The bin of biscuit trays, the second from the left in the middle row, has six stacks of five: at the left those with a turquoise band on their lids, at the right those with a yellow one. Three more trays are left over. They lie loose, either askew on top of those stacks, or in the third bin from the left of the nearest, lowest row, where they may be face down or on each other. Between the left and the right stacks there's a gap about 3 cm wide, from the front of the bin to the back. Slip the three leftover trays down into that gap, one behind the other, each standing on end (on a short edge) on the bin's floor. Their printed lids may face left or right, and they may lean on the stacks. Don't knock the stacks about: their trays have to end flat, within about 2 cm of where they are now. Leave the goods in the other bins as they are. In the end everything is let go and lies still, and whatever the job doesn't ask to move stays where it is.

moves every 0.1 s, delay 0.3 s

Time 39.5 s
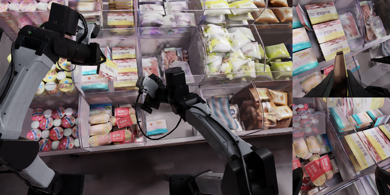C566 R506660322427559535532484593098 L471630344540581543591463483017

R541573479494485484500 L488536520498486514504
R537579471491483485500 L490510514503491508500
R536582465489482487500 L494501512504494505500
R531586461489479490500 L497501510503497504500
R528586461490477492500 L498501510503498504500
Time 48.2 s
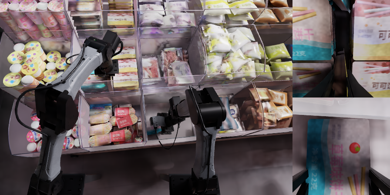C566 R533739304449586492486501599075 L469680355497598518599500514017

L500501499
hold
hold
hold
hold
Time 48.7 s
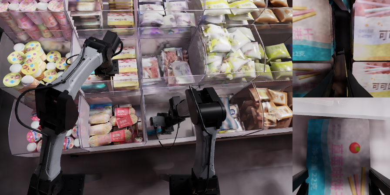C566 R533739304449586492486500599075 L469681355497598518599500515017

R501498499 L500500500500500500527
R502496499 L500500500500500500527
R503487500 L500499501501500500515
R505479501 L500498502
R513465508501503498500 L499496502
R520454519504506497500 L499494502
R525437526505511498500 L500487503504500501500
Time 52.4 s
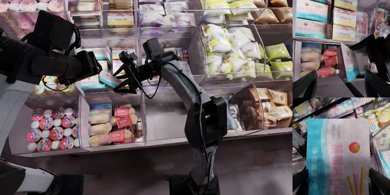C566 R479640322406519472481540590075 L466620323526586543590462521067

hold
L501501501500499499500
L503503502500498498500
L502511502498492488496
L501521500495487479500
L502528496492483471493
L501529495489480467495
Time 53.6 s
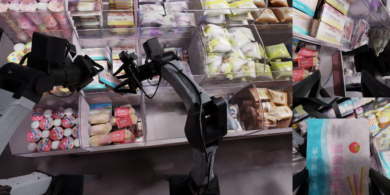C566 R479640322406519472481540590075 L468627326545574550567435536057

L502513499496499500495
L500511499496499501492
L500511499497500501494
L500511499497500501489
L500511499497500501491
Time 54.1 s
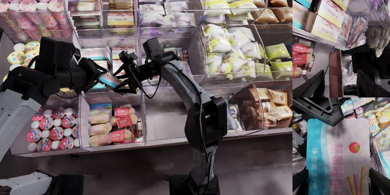C566 R479640322406519472481540590075 L472630327548572549561432541044

L500509499497500501474
L501507500498500501478
L501505501499500501490
L502504500499501500493
R500498499500500501524 L502503500499501500493
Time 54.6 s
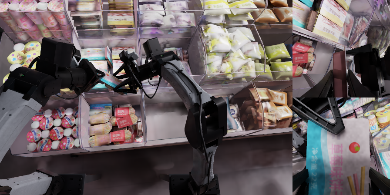C566 R480640323406519472481540590075 L472632326547574548561433542019

R500498499500500501524 L501503500499501500493
R500499498499500501513 L501502500
R500500498
R503500498 L499496500
R505501499 L499496500
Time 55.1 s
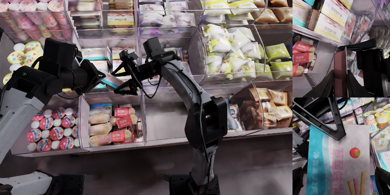C566 R479640323406519472481539590098 L472634326547575547561434543017

R512498503 L499496500
R517493508 L499497500
R524490514510501496500 L499497500
R527494513516502492500 L497498502
R528506507521508480500 L496497508503499504490
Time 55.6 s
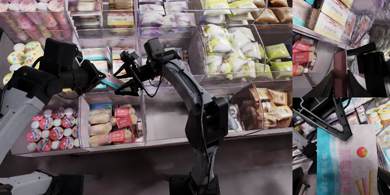C566 R482638321406519471482546587098 L473634326549574546561434543017

R529515502521514470500 L497497513505500506490
R533512496517524466500 L497495535510502515504
R536512499513533466500 L496492555515504524500
R539517505508542472500 L495495570518507532500
R541522509505548477500 L493499573518508538500
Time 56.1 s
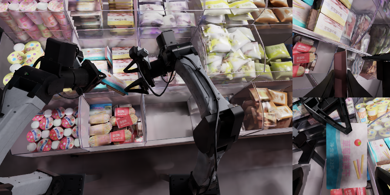C566 R491634323408535481493532594098 L473634326547575546563434542017

R544521510502552486500 L492507572517509541500
R547515510503554493500 L491513569515509543500
R549509509504552500500 L488524557509508541500
R549506508504550505500 L485532548504507539500
R540509508501539505500 L485524531502505529500
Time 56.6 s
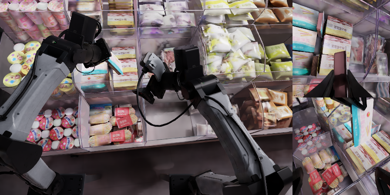C566 R505630321426555539547502588098 L473636355521578558588459523017

R530513508499530504500 L488513519502503519500
R519516509497519501500 L493499509503501511500
R512517507496512499500 L496491506504500506500
R507513507497508498500 L498493505503500503500
R505513506498506498500 L500496504
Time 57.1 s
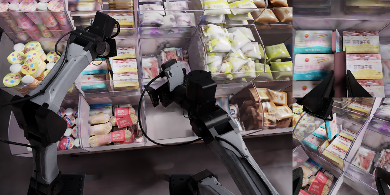C566 R518626321447544572581500559098 L469650369497581559599493514017

R504512505498505498500 L500496503
R504513504498504497500 L500496503
R503511504498503498500 L501496503
R501508503499502498500 L501497503
R500507503 L501499502
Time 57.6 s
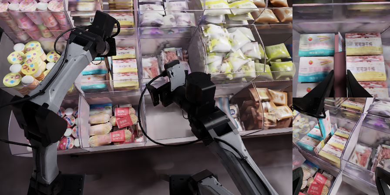C566 R520628322452544576585502553098 L468648369495580560599497513017

R500505501 L501503501
R500503501 L501503501
hold
hold
hold
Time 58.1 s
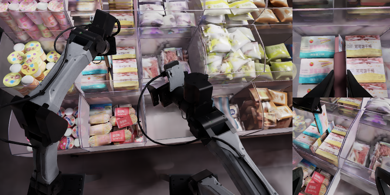C566 R521630323455546577586501550098 L468647370494578562599498513017

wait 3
L499503498
L499506497
L498508496
L497512493
L497509493
L497504494
L497501494
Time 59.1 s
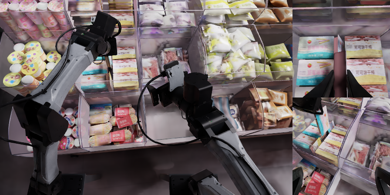C566 R521630323455546576587501550098 L468650371494578562599498513017

L497500494
L497501493
L497500493
L497498494
L497496493
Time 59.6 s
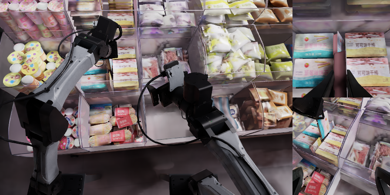C566 R521630323455546576587501550098 L468655371493579561599498513017

L497497493
L497496493
L497494493
L497495493
L497494493
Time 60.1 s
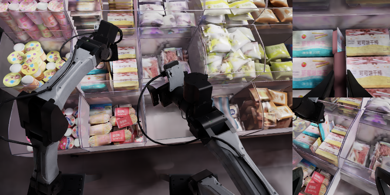C566 R521630323455546576587501550098 L468659371493580560599499513017

L497493493
L497494493
L497494493
L497493493
L497494493
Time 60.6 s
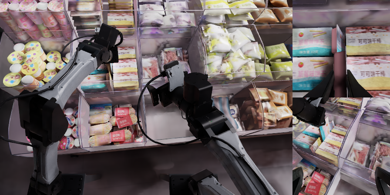C566 R521630323455546576587501550098 L468662371493580560599499513017

L497494493
L497494493
L497494493
L497494493
L497493493
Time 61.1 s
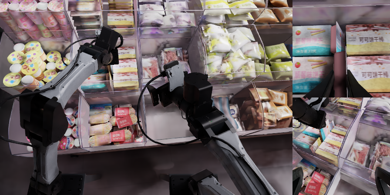C566 R521630323455546576587501550098 L468666371493580560599499513017

L497494493
L497494494
L497494494
L497495493
L497496493
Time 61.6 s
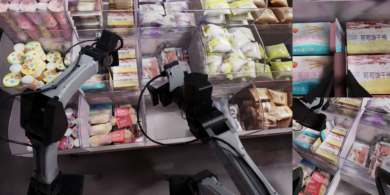C566 R521630323455546576587501550098 L468669371493580560599499513017

L497496493
L497496494
L497497494
L497498494
L497499493
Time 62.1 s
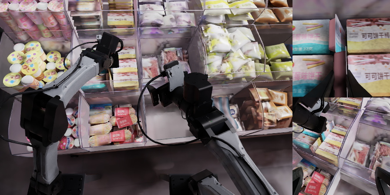C566 R521630323455546576587501550098 L468671371493579560599499513017

L497499494
L497500493
L497501493
L497502493
L497502493
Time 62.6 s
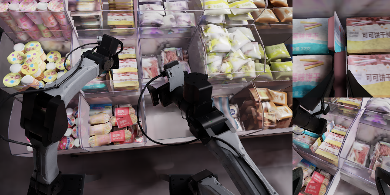C566 R521630323455546576587501550098 L468673371494579561599498513017

L497503493
L497504494
L497505494
L497506493
L497509493
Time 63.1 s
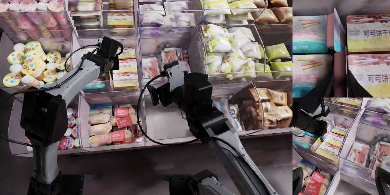C566 R521630323455546576587501550098 L468676371494579562599498513017

L497509493
L497510493
L497512493
L497513492
L497512492
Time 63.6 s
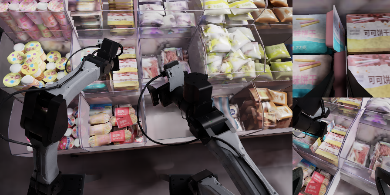C566 R521630323455546576587501550098 L469677371494578563599497513017

L497510492497500501500
L497509492497500501500
L497509493
L497509493
L497508493
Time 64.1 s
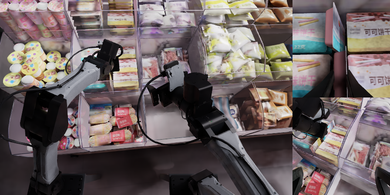C566 R521630323455546576587501550098 L469678371494578563599497513017

L498505495
L498505495
L500500500500500500500
hold
hold
hold
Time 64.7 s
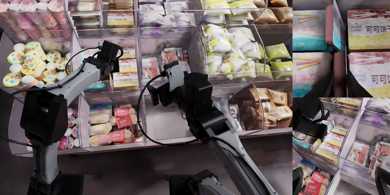C566 R521630323455546577587501550098 L468679371494578562599497513017

L500500500500500500527
L500500500500500500527
L500499500500500500515
L501498501
L501496501
L501494502
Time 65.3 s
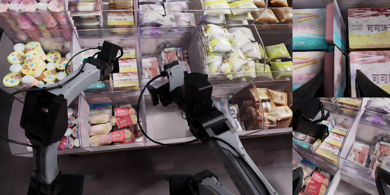C566 R521630323455546577587501550098 L468680370494578562599498513042

L501485502
L501476503
L501462506503500498500
L501449509506501497500
L488433505507504495500
